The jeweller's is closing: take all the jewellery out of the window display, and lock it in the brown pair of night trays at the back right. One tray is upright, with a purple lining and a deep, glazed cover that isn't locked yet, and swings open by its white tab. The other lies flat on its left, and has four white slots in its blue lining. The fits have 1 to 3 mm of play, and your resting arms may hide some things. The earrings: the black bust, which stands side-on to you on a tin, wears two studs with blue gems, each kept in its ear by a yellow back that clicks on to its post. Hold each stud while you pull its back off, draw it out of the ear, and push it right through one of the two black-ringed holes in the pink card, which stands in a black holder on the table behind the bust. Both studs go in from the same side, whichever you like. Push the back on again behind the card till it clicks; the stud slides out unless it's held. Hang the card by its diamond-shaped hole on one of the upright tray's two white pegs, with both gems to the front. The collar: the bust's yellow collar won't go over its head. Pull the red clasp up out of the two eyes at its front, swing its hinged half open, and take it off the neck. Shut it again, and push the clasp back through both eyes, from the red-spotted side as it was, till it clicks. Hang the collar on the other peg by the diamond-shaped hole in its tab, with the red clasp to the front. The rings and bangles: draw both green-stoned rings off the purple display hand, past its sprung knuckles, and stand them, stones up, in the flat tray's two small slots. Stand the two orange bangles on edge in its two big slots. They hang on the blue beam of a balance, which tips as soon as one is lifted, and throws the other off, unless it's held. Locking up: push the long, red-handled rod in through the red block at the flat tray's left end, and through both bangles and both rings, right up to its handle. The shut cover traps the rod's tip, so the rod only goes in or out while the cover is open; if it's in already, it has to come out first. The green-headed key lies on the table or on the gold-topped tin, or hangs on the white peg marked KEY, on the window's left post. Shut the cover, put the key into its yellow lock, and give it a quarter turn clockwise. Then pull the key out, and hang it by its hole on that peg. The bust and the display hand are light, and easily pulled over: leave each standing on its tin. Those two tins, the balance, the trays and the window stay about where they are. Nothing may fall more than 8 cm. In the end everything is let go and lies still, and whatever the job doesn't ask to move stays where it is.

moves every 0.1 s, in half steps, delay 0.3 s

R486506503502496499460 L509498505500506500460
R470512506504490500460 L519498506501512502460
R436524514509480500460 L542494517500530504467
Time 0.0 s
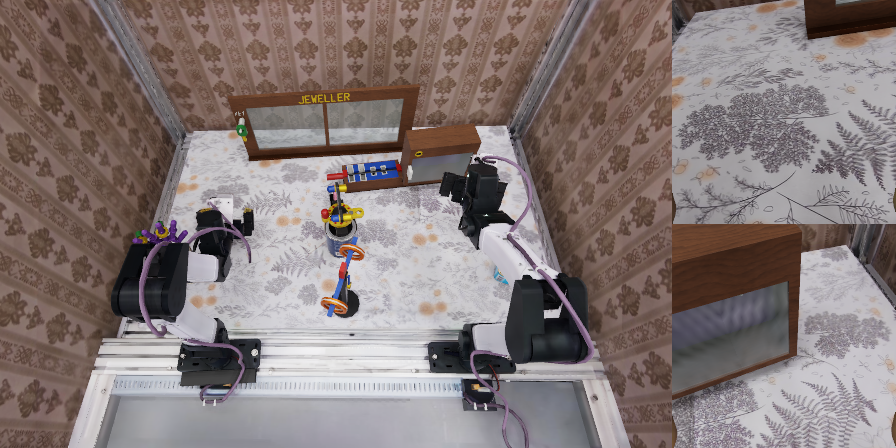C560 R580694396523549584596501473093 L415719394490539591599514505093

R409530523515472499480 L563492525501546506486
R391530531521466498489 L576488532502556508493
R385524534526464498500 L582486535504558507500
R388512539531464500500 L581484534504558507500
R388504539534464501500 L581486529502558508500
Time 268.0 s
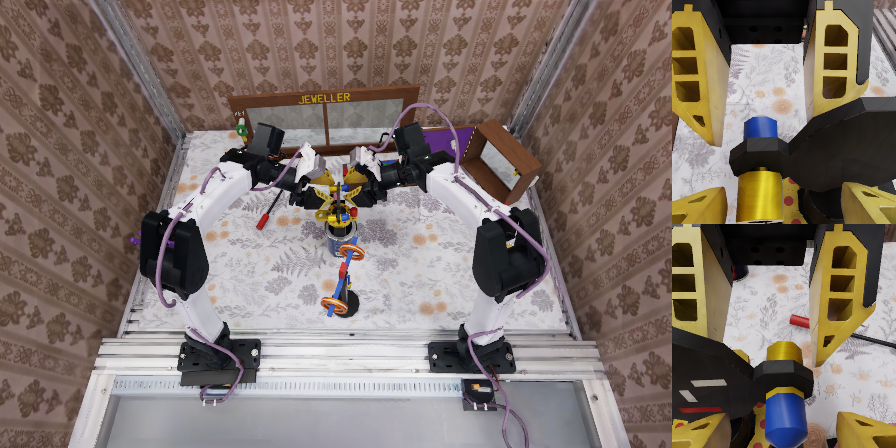C560 R498683382410543503504501600045 L492682380590543493495496400048

R496490500 L508506507508498503500
R496490500 L507506505506498504500
R496490500 L507506505506498504500
R496490500 L507506505508498503500
R496490500 L507506505508498503500
R496490500 L507506505506498504500
R496490500 L507506505506498504500
R496490502 L507506505506498504500
R499490503 L507506505506498504500
R499490503 L507506505506498504500
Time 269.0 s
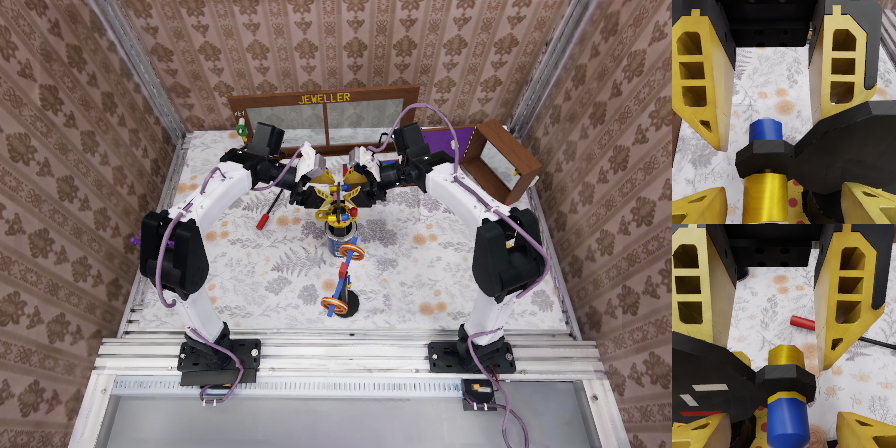C560 R497683382410543503503501600045 L493682380590543494495496400048

R499490503 L507504505506498504500
R499490503 L504504505
R499490503 L502502504
R499490503
R499492503
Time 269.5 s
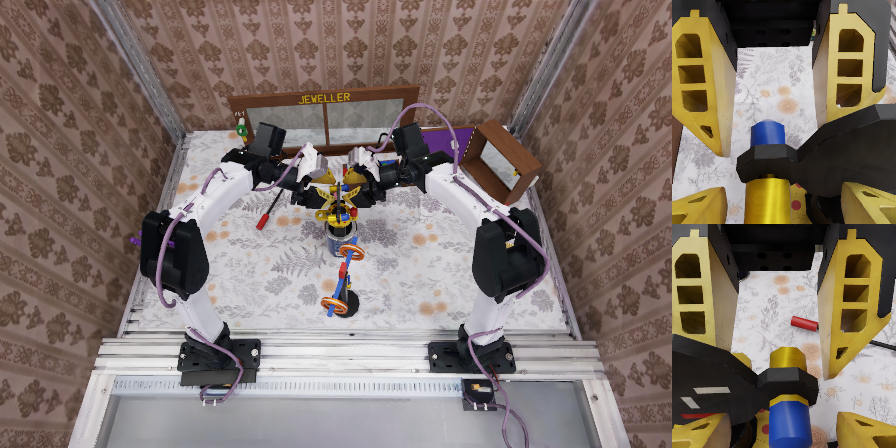C560 R497683382410543503503501600045 L493683381589544495496498400048

R499492503
R501494502
R500496500
hold
hold
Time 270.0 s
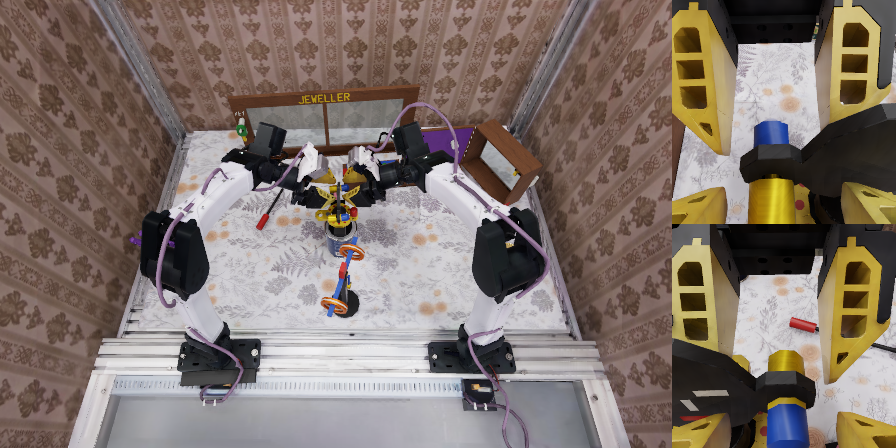C560 R497682382410543503503500600045 L493683381589545496496499400048

hold
hold
hold
hold
hold
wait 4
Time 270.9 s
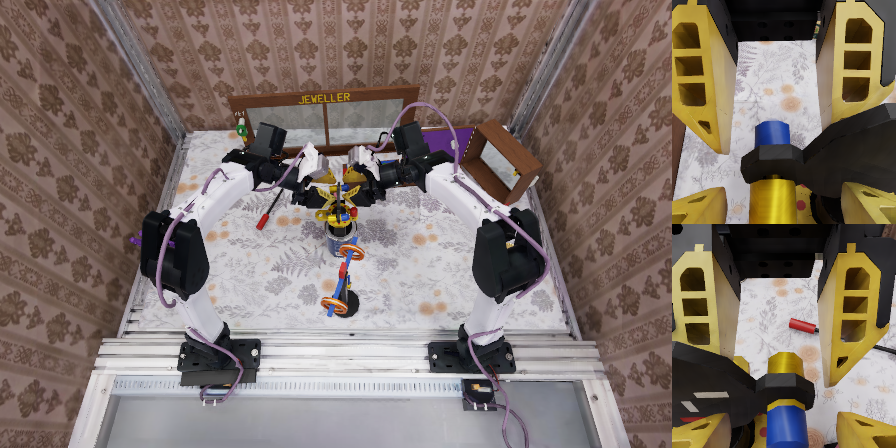C560 R497682382410543503503500600045 L494683381589545496496499400048

L497500504
L496502506
L495504509
L492504511
L494504510
L495504509
L497504508
L497504508
L497504508
L495504509
L497504508
L496502506
L496498506
L496498506
L496498506
L496498506
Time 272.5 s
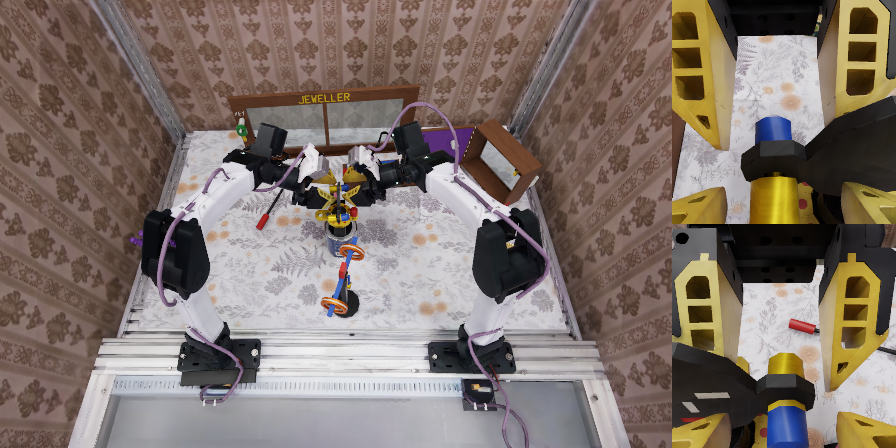C560 R497682382410543503503500600045 L494684381589545496496499400048

L496498506
L496498506
L495498504
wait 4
R500500500500502500460 L501500497497500499460
R500500500500502500460 L501500497499500498460
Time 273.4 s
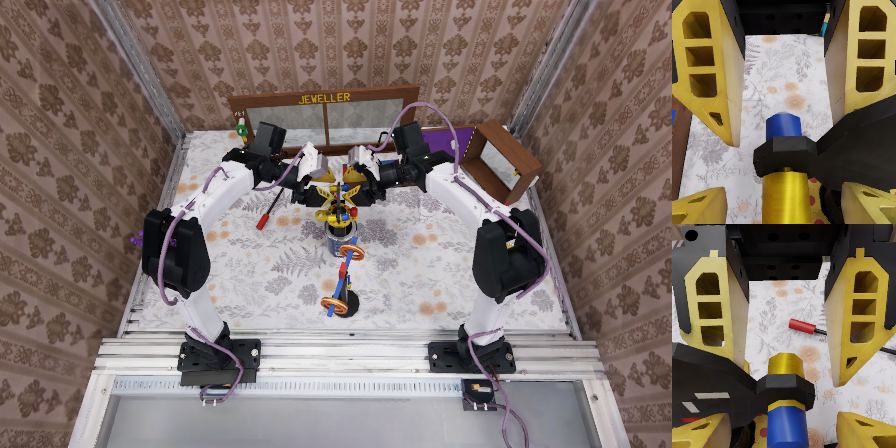C560 R497682382410543503503500600045 L493684382589545496496500400048

R500500500500502500476 L501500497499500498473
R500500500500500500485 L501500497499500498483
R500500500500500500485 L501500497499500498483
R500502500500500500485 L501500497499500498483
hold
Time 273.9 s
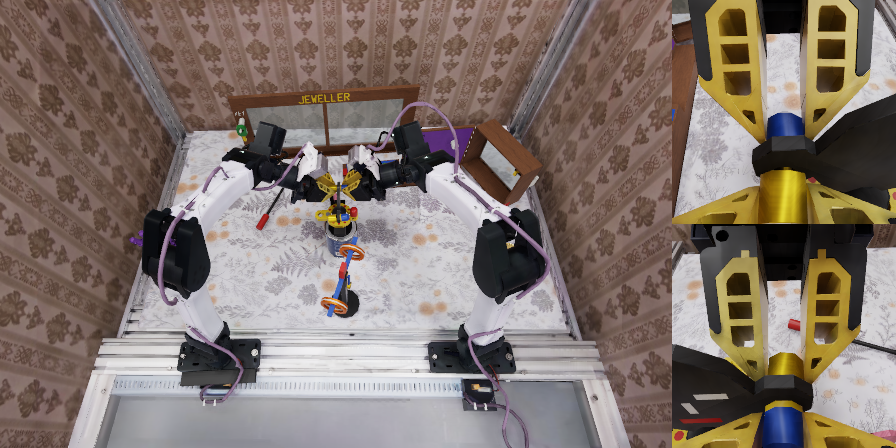C560 R497682382410543503504500600015 L493683382589545496496499400018

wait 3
R505504502500502500490 L497500499
R512506505499504498490 L496502500498498501490
R512506505 L496502500
R512506505 L489504501
R508506503 L484506503497496504490
R508506503 L486506503497496504490
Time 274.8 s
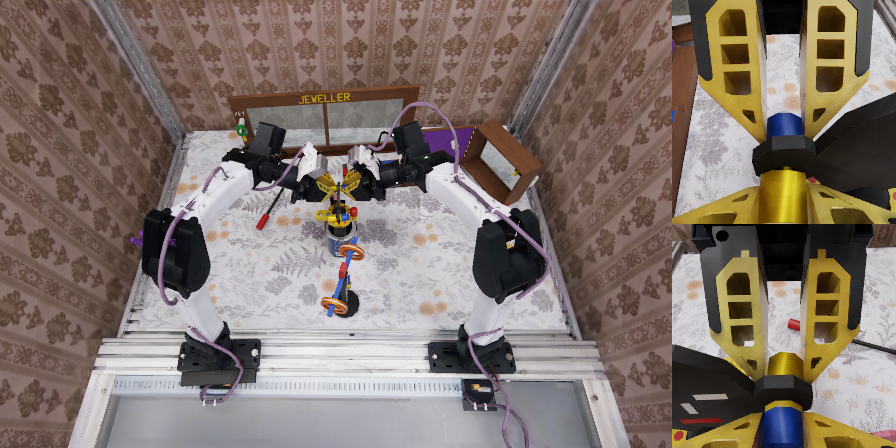C560 R497681382410543504504500600015 L493683382589545496496499400018

R508506503 L483508502497496504490
R508506503 L481510503496494506490
R508508503 L483510502496494506490
R507506501 L487508500498496505490
R507506501 L487508500498496505490
R507506501 L487508500498496505490
R507506501 L488508499499496507490
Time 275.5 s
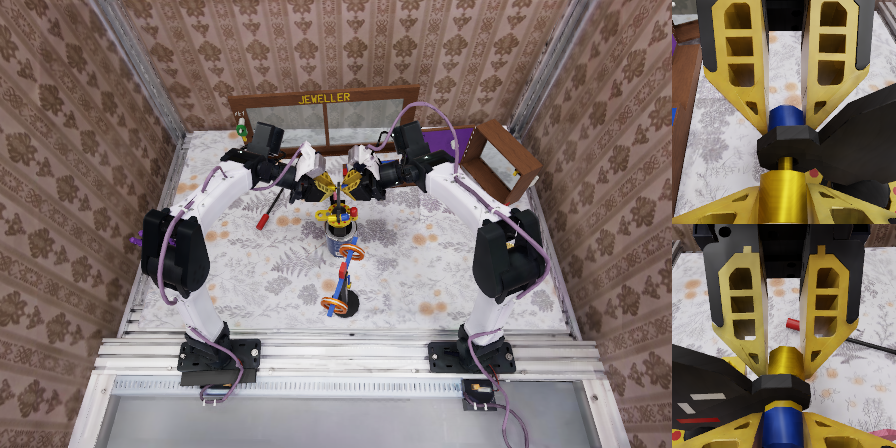C560 R497682383410543504504499600015 L492684383590544496497499400018

R507506501 L489508501499496507490
R507506501 L489508501499496507490
R507506501 L489508501499496507490
R504506500 L490508498499496507490
R501506497 L492508497499498507490
R500506496 L492506497499498507490
R499506498 L492506497499498507490
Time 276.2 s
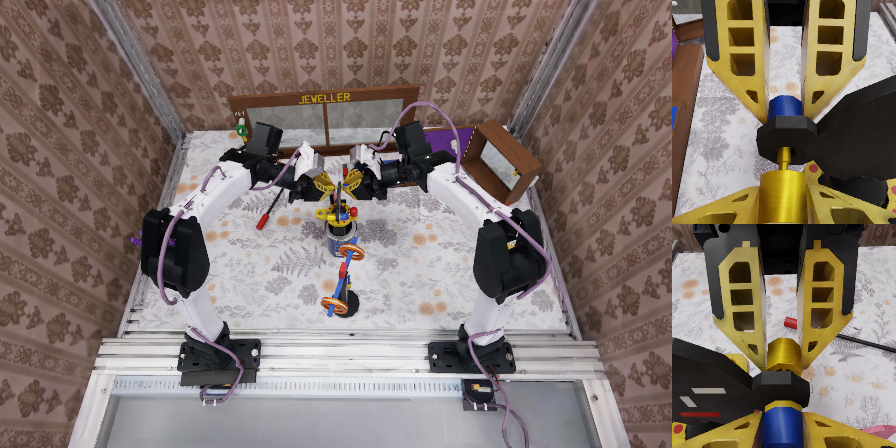C560 R498682383410543505505499600015 L491684383590544497497498400018

R499506498 L493506499501498506490
R499506498 L495504498501498506490
R499506498 L495504498501498506490
R499506498 L495504498501498506490
R499506498 L495504498501498506490
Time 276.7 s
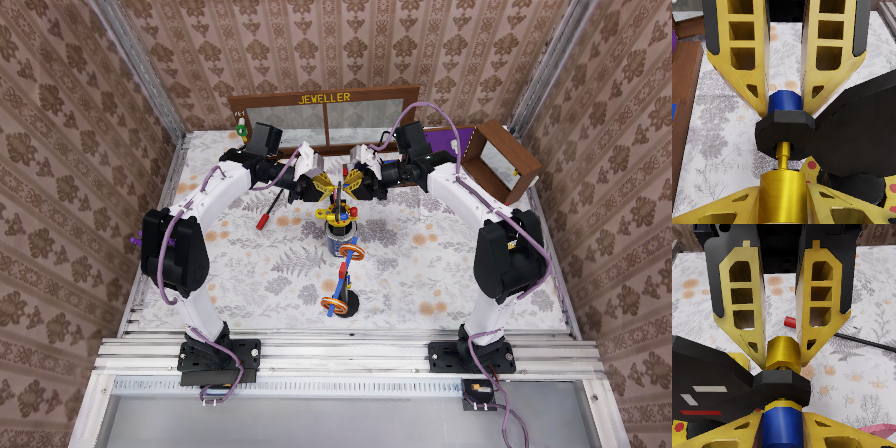C560 R498682383410543505505499600015 L491684383590544497498498400018

R499504498 L495504498
R499504498 L495504498
R499504498 L495504498
R499506498 L496504500
R499504498 L496502500
R499504498 L496502500
R499504498
R499504498
R496504495 L494502501
R493502495500498500490 L491502500
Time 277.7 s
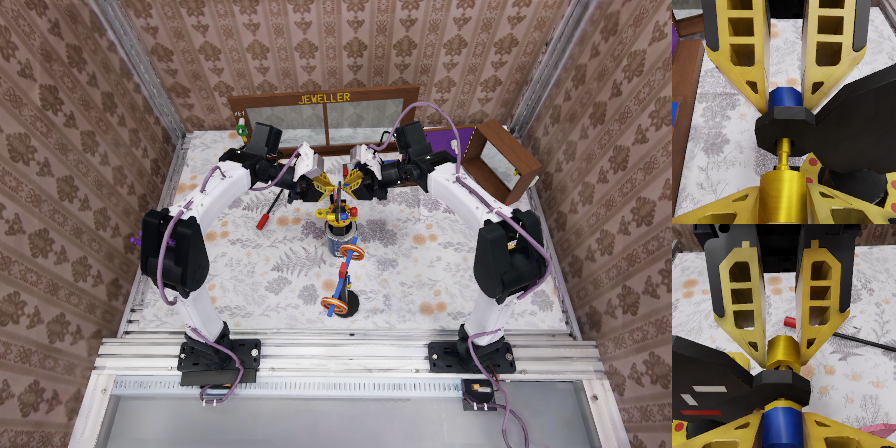C560 R498682383410543505505499600015 L491684383589545497498498400018

R490500494 L487500500
R489500492501496502490 L485492501502502495490
R490498494 L487490502502502495490
R490500494 L491488500503502492490
R492500493 L494486496503504492490
R492500493 L497486495503504492490
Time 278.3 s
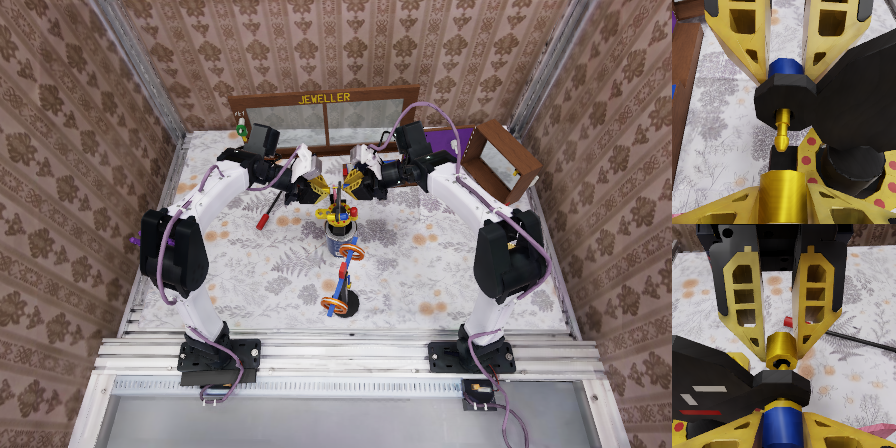C560 R498682383410543505505499600015 L488686383587549498500496400018

R492500493 L499484494502504490490
R492498493 L504484494502504490490
R492498493 L504484494502506490490
R492500493 L504482494502506490490
R492500493 L504482494502504490490
